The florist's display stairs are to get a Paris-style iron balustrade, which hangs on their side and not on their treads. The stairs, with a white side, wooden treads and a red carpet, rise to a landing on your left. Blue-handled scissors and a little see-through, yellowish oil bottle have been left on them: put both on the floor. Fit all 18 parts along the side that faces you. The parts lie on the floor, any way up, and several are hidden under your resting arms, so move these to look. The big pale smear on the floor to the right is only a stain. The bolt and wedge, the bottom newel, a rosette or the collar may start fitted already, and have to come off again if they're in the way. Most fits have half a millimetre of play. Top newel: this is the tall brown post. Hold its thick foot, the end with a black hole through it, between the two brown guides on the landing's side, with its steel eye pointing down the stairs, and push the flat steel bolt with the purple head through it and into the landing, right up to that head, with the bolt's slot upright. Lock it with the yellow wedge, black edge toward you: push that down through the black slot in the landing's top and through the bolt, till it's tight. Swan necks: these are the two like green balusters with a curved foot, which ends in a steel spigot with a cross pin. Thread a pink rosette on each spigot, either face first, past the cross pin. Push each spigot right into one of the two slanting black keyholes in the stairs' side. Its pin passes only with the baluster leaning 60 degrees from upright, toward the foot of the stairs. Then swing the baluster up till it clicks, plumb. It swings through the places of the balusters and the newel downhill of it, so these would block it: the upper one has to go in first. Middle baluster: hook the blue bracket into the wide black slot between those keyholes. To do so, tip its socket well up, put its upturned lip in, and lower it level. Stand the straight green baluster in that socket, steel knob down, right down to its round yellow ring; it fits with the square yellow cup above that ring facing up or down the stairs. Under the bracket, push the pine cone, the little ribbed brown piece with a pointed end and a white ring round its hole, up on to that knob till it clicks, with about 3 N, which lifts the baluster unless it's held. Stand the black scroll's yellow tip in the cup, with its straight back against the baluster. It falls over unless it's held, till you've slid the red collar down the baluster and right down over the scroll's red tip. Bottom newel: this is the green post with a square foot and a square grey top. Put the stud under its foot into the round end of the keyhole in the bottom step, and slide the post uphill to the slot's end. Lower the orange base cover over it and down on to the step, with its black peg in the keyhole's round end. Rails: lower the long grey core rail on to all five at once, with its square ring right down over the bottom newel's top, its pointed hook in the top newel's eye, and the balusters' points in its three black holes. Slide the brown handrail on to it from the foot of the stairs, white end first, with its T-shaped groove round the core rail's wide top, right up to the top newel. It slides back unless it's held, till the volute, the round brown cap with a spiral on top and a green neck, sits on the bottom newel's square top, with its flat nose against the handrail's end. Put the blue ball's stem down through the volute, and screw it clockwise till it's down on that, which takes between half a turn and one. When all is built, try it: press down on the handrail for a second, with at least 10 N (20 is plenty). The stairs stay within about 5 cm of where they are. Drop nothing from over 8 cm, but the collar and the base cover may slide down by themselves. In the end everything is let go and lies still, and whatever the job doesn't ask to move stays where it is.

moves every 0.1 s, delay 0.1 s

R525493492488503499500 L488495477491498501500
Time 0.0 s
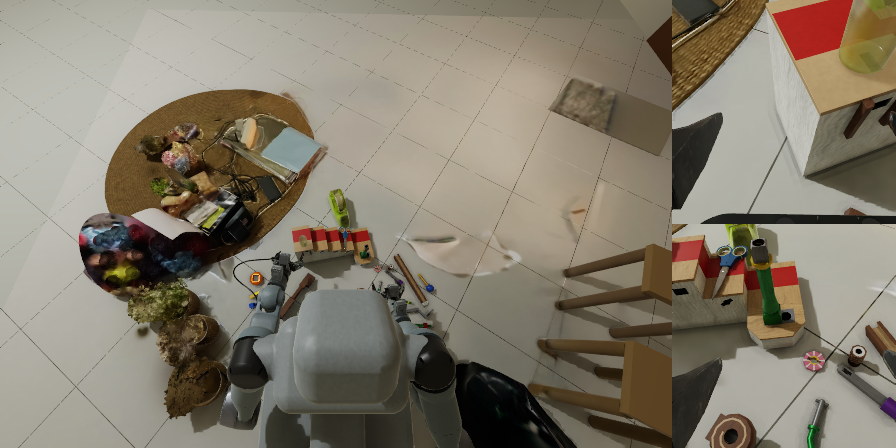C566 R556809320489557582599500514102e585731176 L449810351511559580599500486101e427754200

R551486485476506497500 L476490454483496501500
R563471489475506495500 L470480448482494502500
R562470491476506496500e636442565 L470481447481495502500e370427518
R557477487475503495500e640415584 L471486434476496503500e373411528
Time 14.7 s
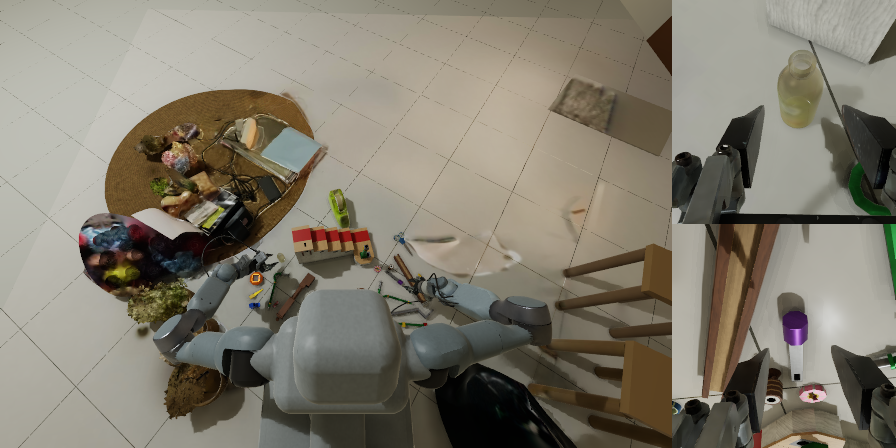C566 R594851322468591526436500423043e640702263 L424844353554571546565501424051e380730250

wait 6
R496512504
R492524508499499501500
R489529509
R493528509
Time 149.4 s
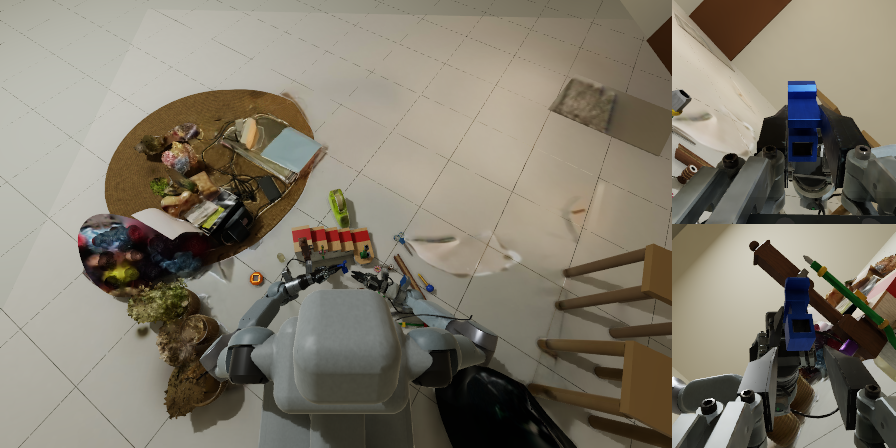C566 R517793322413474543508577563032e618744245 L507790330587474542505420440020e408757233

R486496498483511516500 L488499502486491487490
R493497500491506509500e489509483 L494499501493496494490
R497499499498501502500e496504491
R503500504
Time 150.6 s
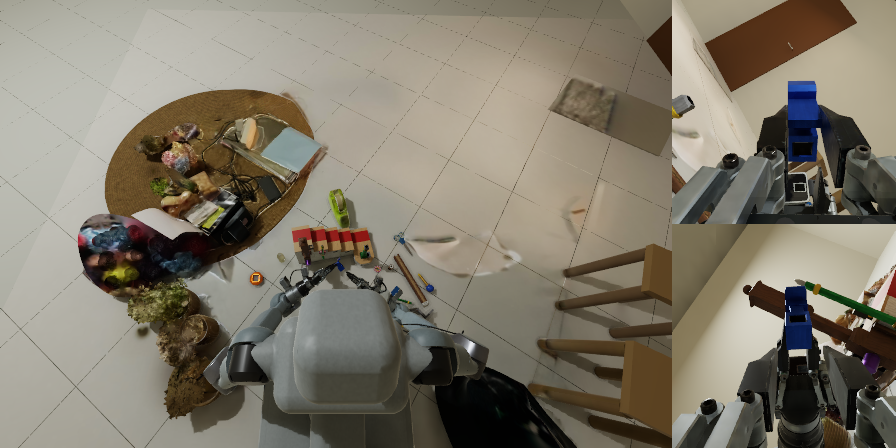C566 R513793323421471555502587549032e613749238 L504790331580471552500413451020e411757226

R484489514
R482491511
R484493507
R489494505
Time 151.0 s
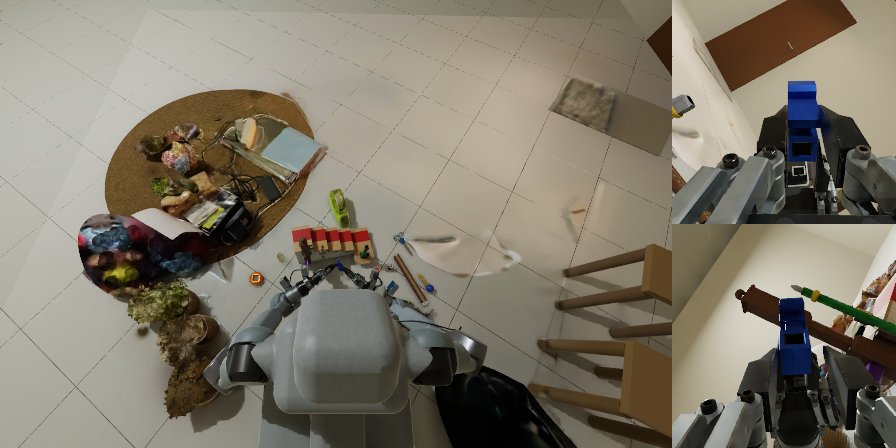C566 R508789328421471554502587550032e612749240 L504790331580471552500413451020e411757226

R494497502
R497498500
R498499500
R498499500
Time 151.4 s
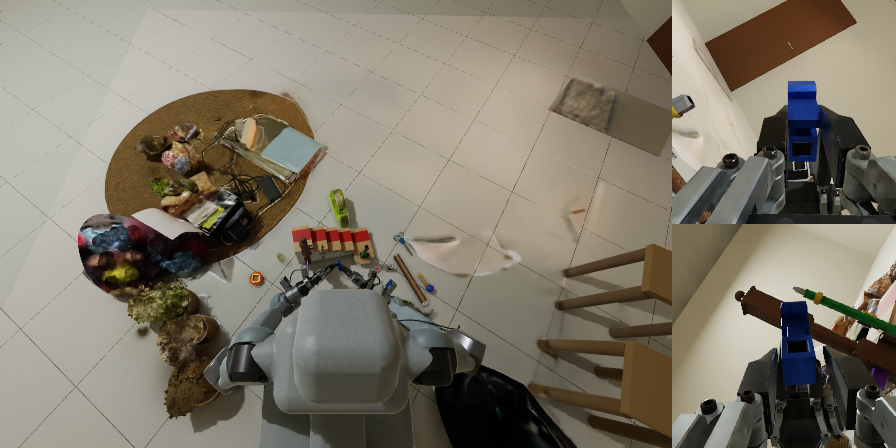C566 R507789328421471554502587550032e612750241 L504790331580471552500413451020e411757226

R498499500
R498499499
hold
hold
R500500500500499500468
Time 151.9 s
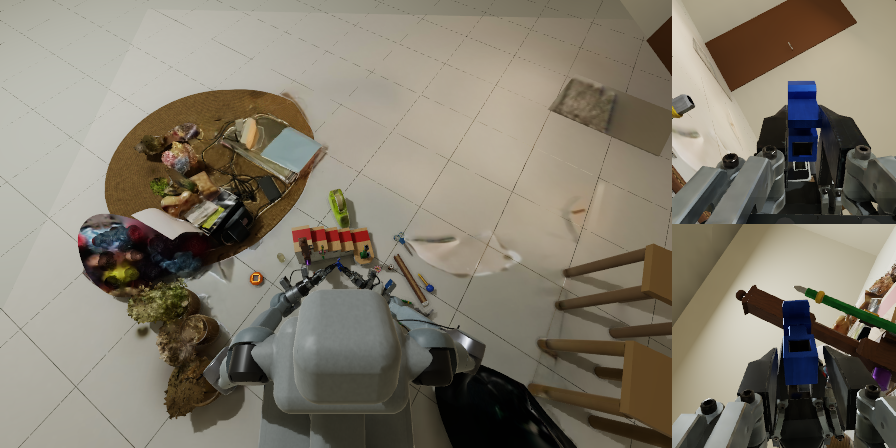C566 R506789328421471554502587550032e612750241 L504790331580471552500413451020e411757226

R500500500500499500468
R500500501500500500480
R501501500500500500481
R501501500500500500481
R501501500500500500481
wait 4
L500500500500499500514
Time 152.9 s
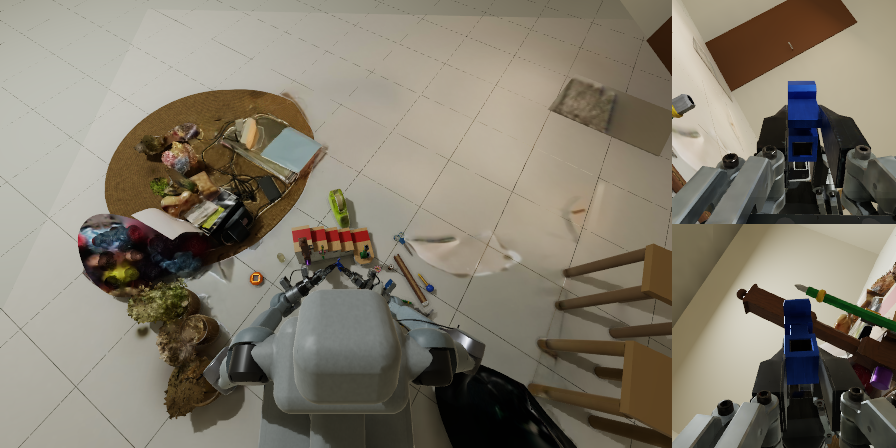C566 R506789328421470553501587550020e612750241 L504790331580471552500413451020e412757226

L500500500500499500513
L500500500500500499511
hold
hold
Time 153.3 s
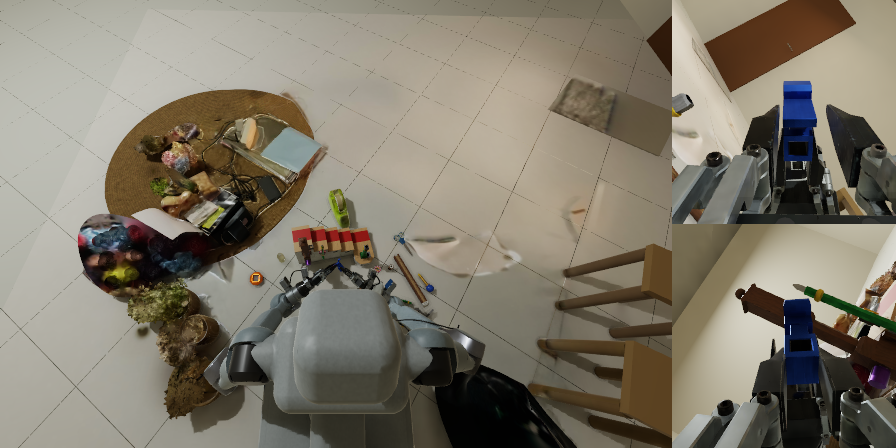C566 R507789328421471554501587550020e612750241 L504790330580470552500413451031e412757226

hold
hold
L491503495
L482507488
L476511485
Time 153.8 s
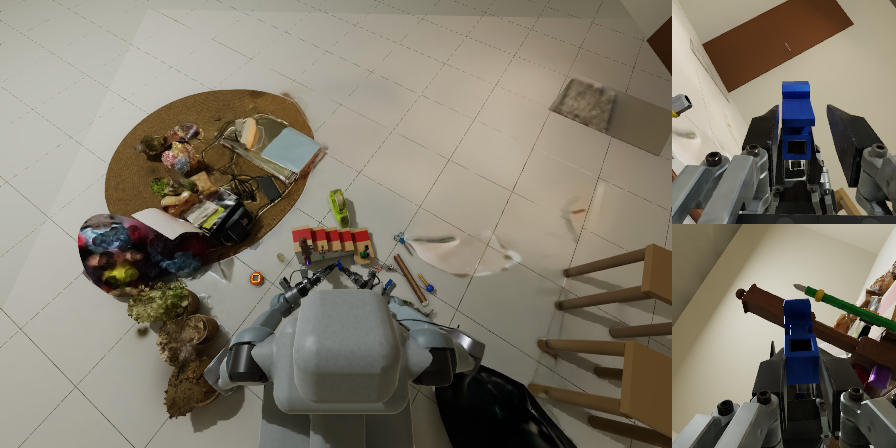C566 R506789328421470554501587550020e612750241 L501791329580469552499413450032e411757225

L477511485
L486507491
L495504497
hold
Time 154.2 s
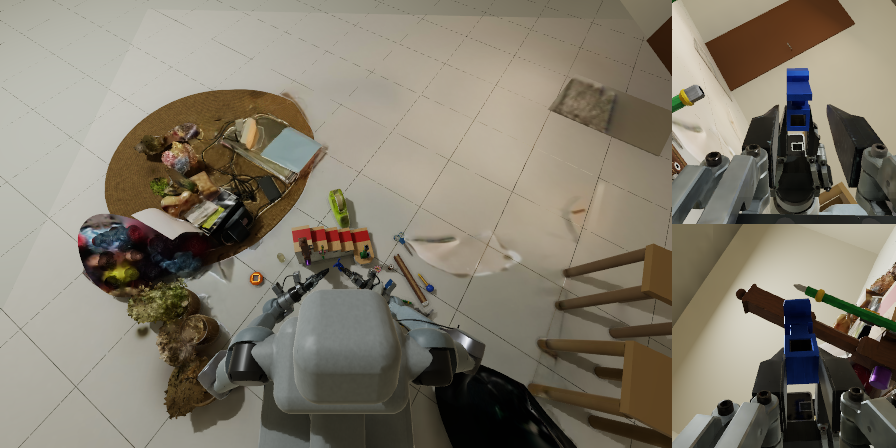C566 R506789328421470554501587550020e612749242 L496793325580470552500413451032e409755223

hold
R506501510495496487490 L497525509499497504540
R512503518490492475490 L495549519498495508540
R516494522491490472490 L494560524497494509536
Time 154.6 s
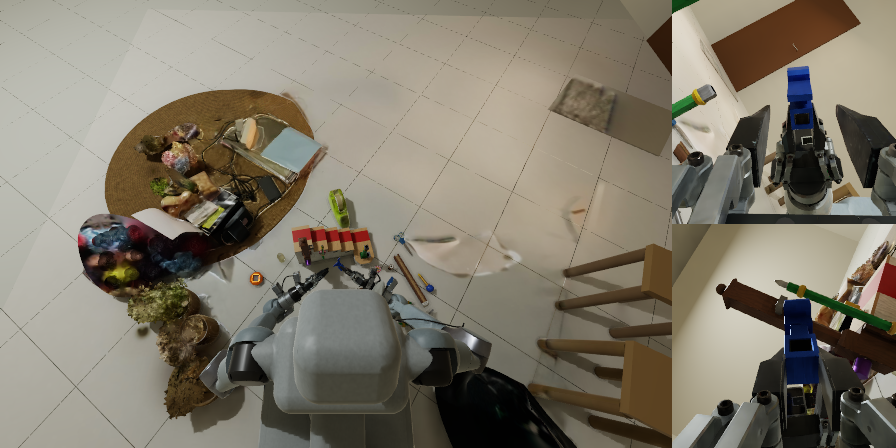C566 R510792333415492552517589542020e619742244 L495803328579475556506413452063e412758226

R509492518491489473490 L494561525497494509517
R506498516491490472490 L494562523497494509507
R505504517491492471490 L493561523497493509500
R499513515492494471490e500495519 L494553520497494508500
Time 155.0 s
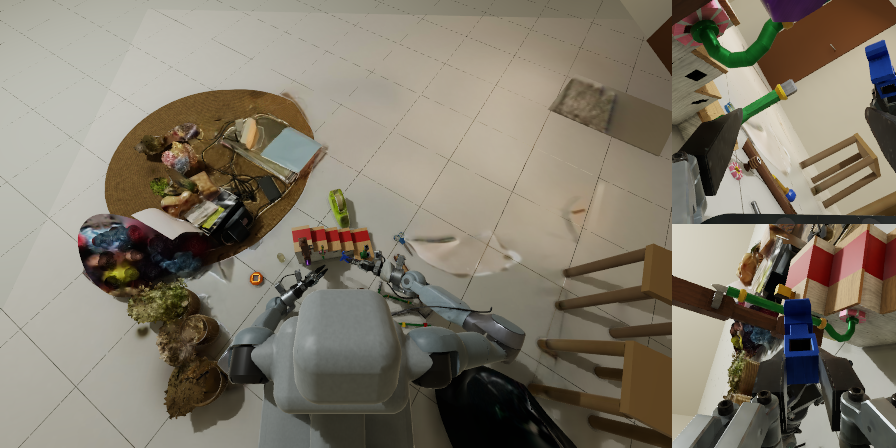C566 R514796340415538537550581531020e630727253 L493827338576486564522413455079e422763237

R495520515493496471490e490509524 L495545517497496507500
R487530511494498471490 L496525510498498504500
R483536510495499470490 L498509503
R479542505494499470490
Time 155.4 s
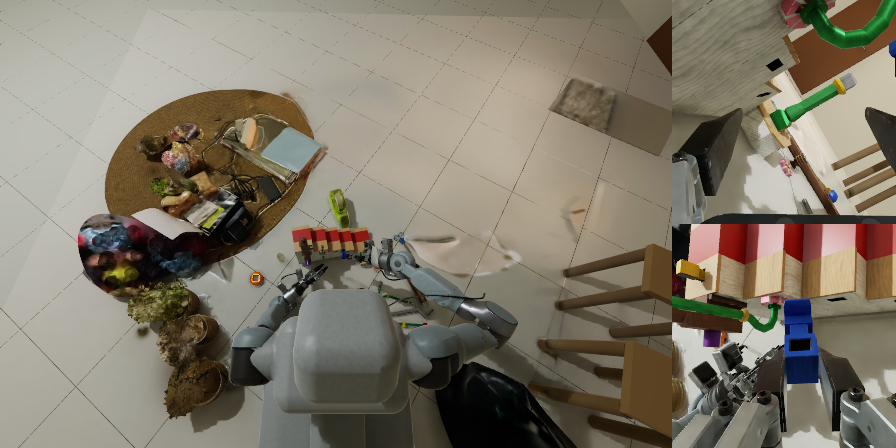C566 R513811346442576530581553524020e623732266 L491838343574493567528413459079e429766245

R480543507495499469490e447526557
R483545508495500469490e438519562
R485546510495500468490
R489538508495500475490
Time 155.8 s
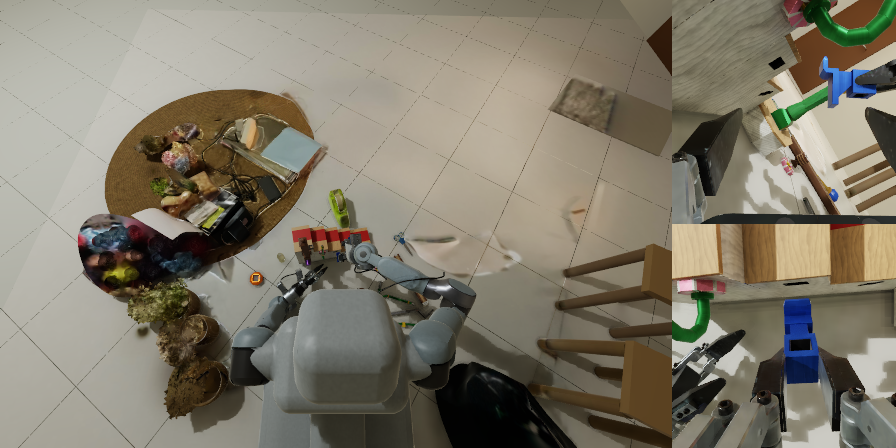C566 R506830349482596522597513521020e602742286 L491838342574493567528413459079e429766245

R493528505496500482490 Le495498504
R503516505499501490490e479494520 Le495498504
R500506501e496491513 L501502498
R504502502
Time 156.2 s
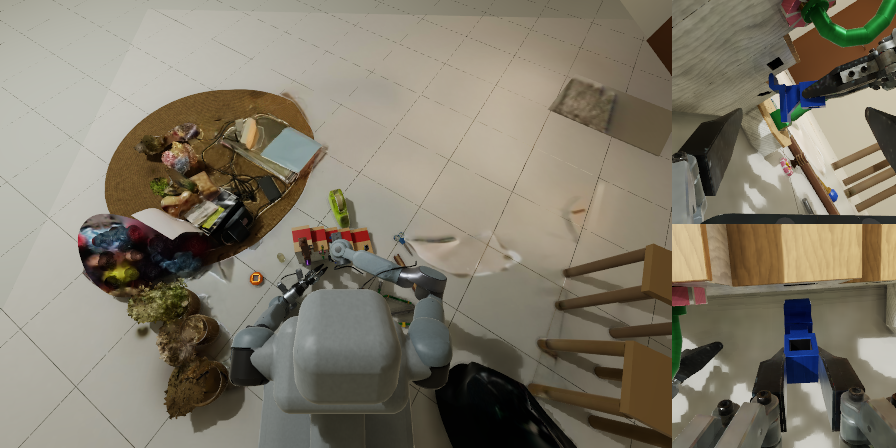C566 R504836350497598520598499521020e587744295 L492838342575493566528414458079e428766246

R502502500
R501502499
R501502499
hold
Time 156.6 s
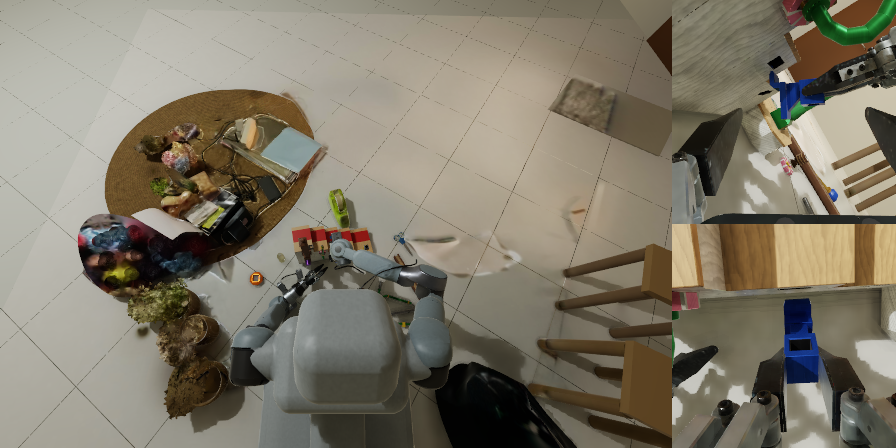C566 R504836350497598520598499521020e587743296 L492838342574492566528413459079e428766246

hold
hold
hold
R500498501499500500490
R499496502
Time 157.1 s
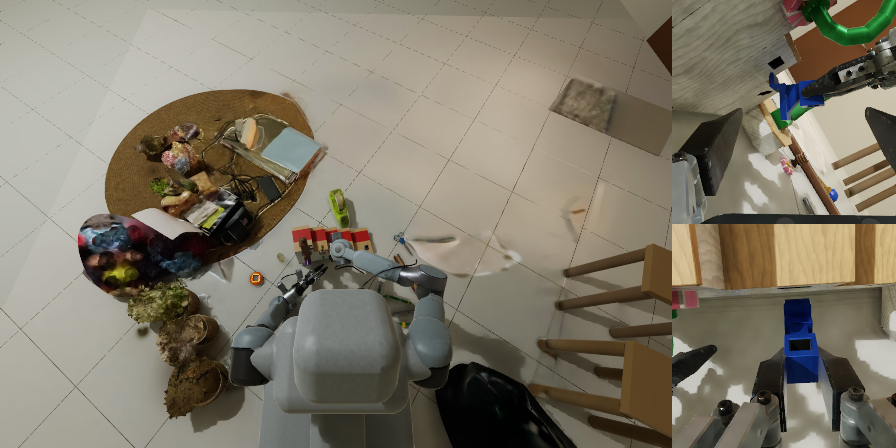C566 R504837350497598519598499521020e587743297 L491838342574492566528413459079e428766246

R498495506e500485516
R497495506e500481520
R501497506
R502499503
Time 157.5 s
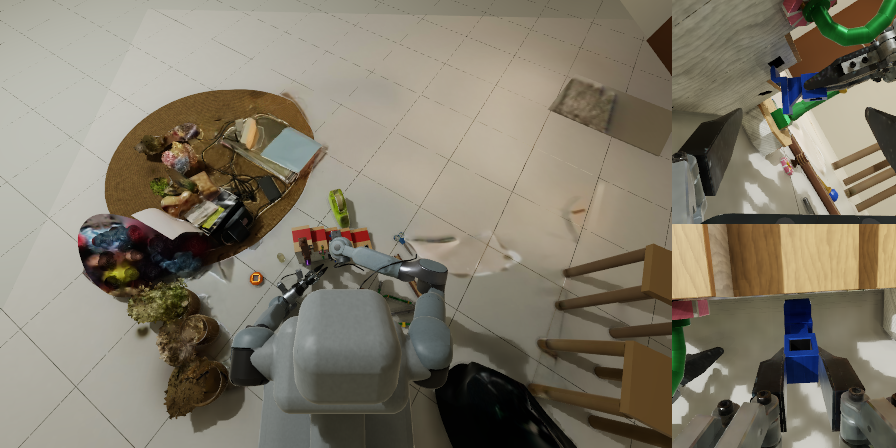C566 R503835351497598519598499521020e587738301 L491838343574492566528413459079e428766246

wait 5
R499499501
Re500487511
R499498501e500484514
R501497505
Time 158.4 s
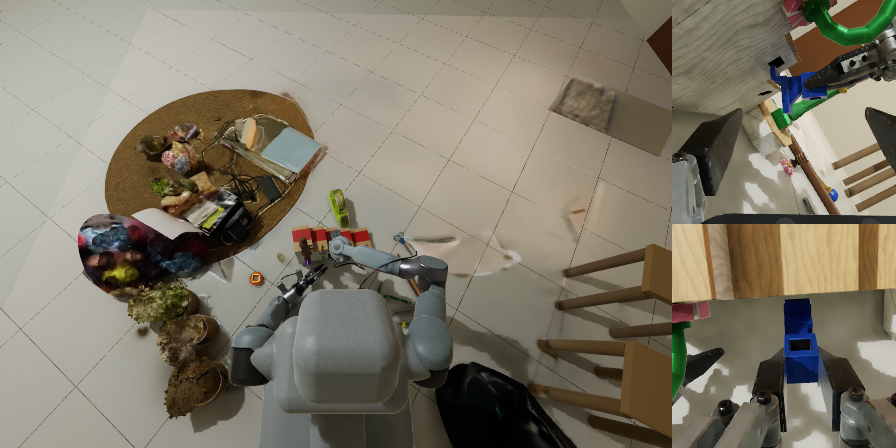C566 R503835352497598519598499521020e587736304 L491838343574492566528413459079e428766246

R499499503
R499499503
R499498504e498485512
R499499504e499486512
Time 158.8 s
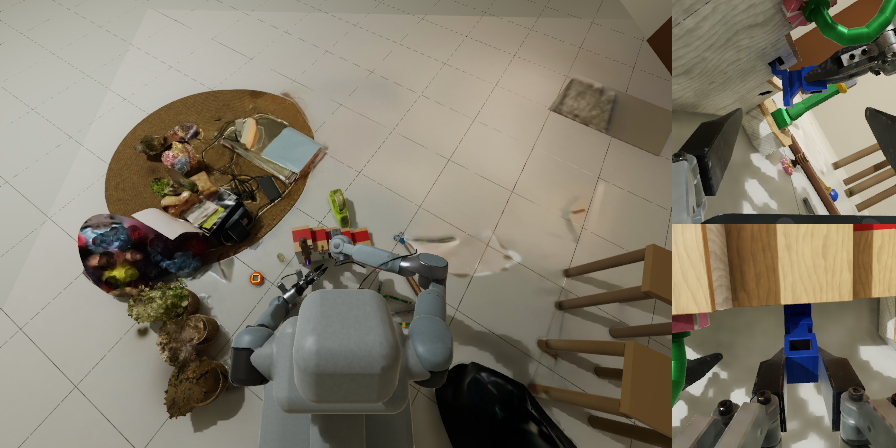C566 R503834353497598518598499521020e587734306 L491838343574492566528413459079e428766246

R500499503
hold
hold
R499500502503501501490
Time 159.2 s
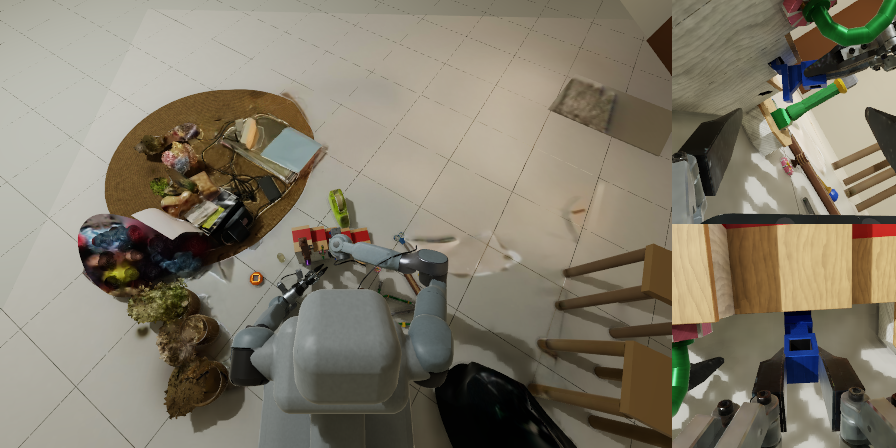C566 R503834354497598519598499521020e587731307 L491838343574492566528413459079e428766246

R499500504506501502490
R500502501510500503490
R501504498513500503490
R500503497514500503490
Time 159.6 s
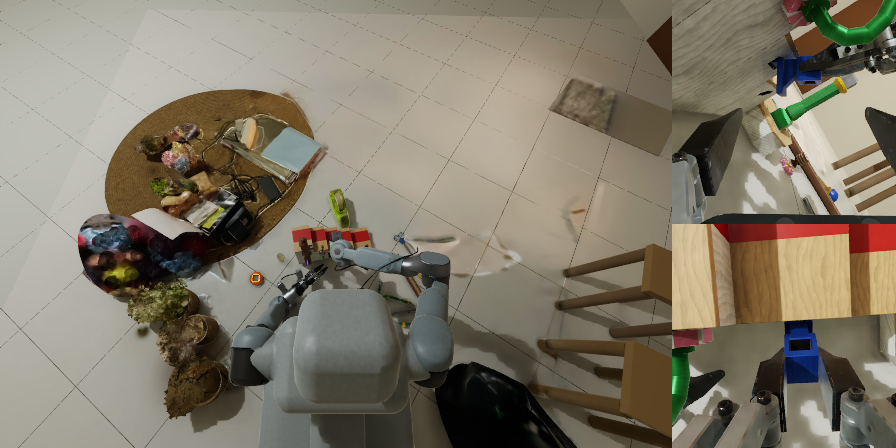C566 R503835355494594533598499520020e590733305 L491838343574492566528413459079e428766246

R500503497514500503490
R501503497514500503490
R501503497514500504490
R501503498514500504490
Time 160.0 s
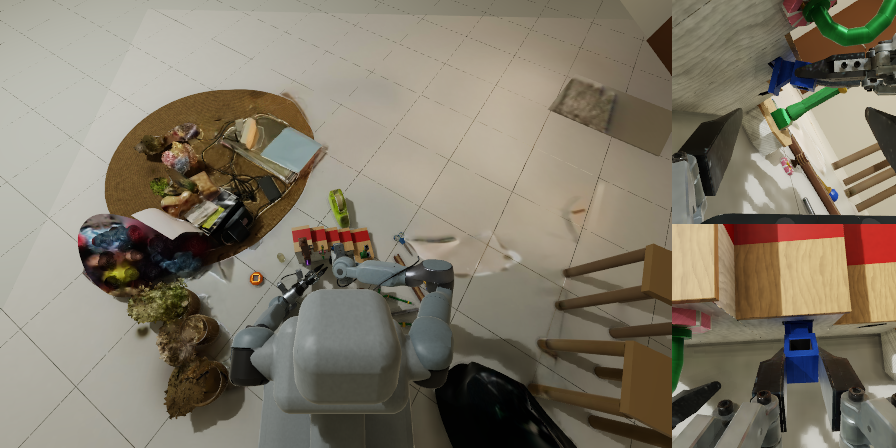C566 R503835355490585552598499520020e594736299 L491838343574492566528413459079e428766246

R501504498513500503490
R500504499513500503490
R500504499514500503490
R500504499514500503490
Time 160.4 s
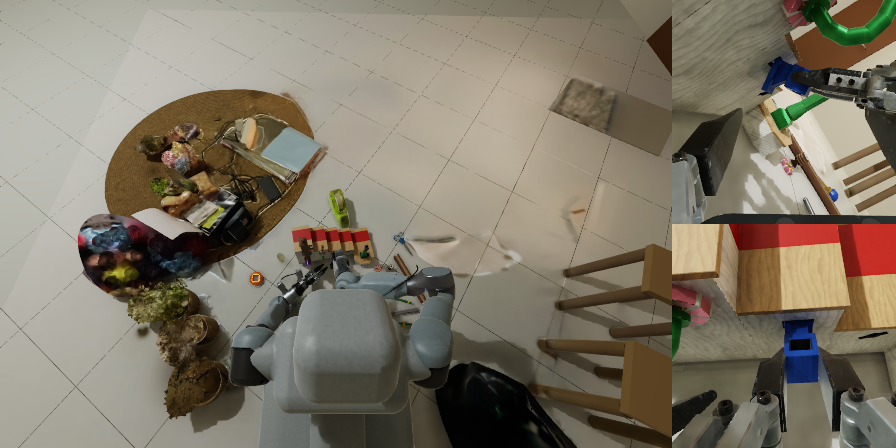C566 R503836355487571569598499520020e595741294 L491838343574492566528413459079e428766246

R500505500514500503490
R500505500514501503490e495517483
R500505500514501503490e493517482
R500505500514501503490
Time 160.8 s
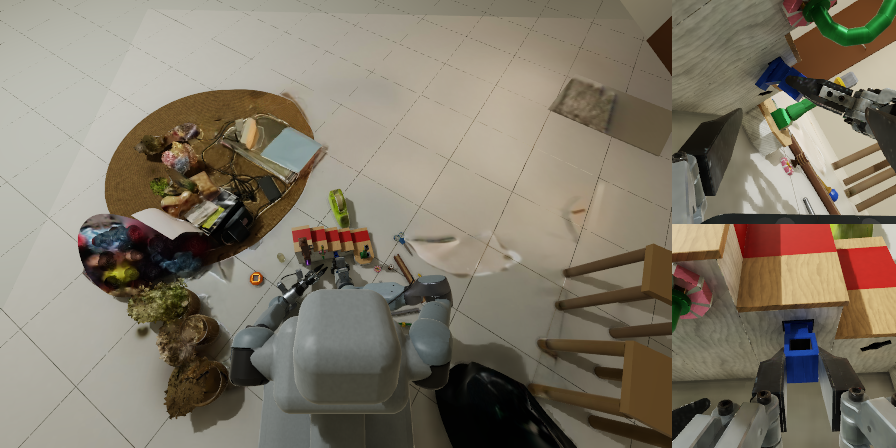C566 R502837355484554583598499519020e592747288 L491838343574492566528413459079e428766246

R501505501514500503490
R501506501514500503490
R500506501514500503490
R500507502513500502490e485520474
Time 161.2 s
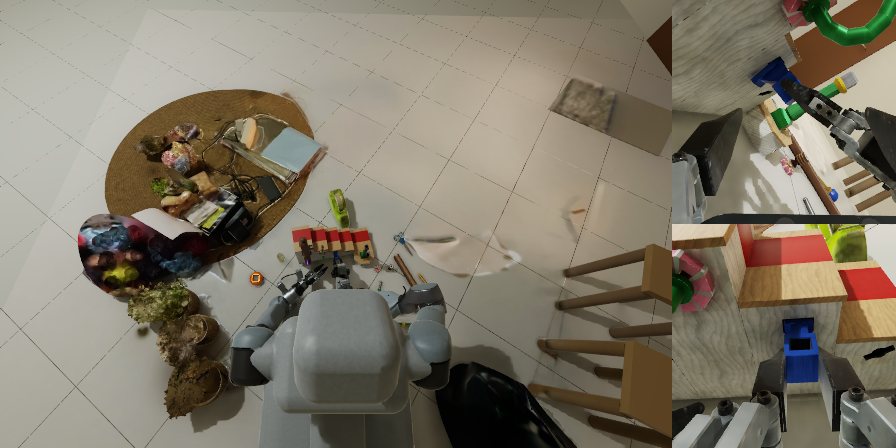C566 R502838355482535592598500519020e587753282 L491838343574492566528413459079e428766246

R501507503512500502490e485520471
R501506503506501501490
R501503503
R500499502
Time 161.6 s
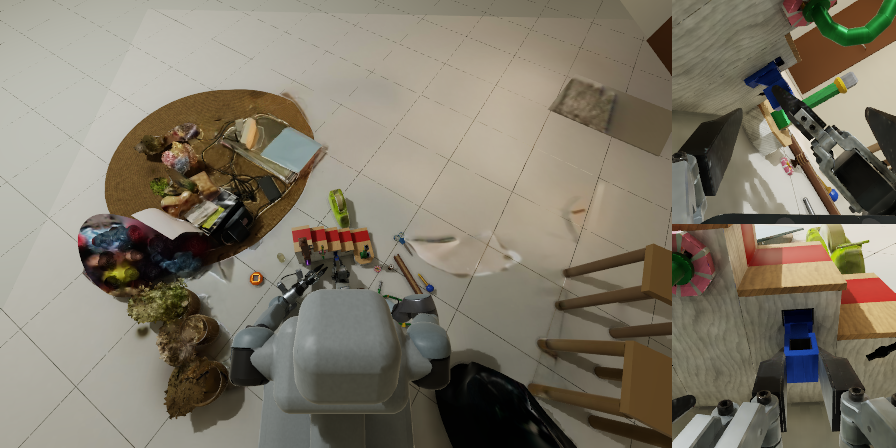C566 R503840355482525595598499519020e583758275 L491838343574492566528413459079e428766246

R500499502
R500499502
R500499502
R500499502
R500499502
R500499502
R500499502
R500499502
R500499502
R500499502
R500499502500500501514
R500499502500500501513
R500499502500500500511
hold
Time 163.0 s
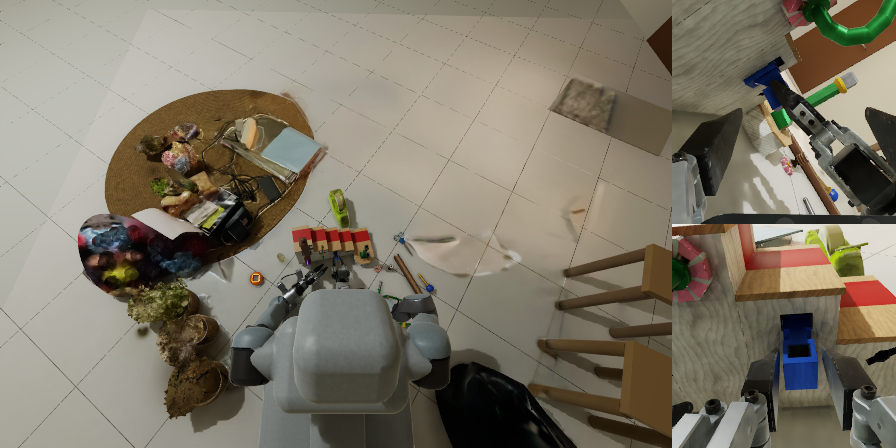C566 R503840356482524595598499519031e583758275 L491838343574492566528413459079e428766246

hold
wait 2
R501498489
R504495480
R505496473e515503478
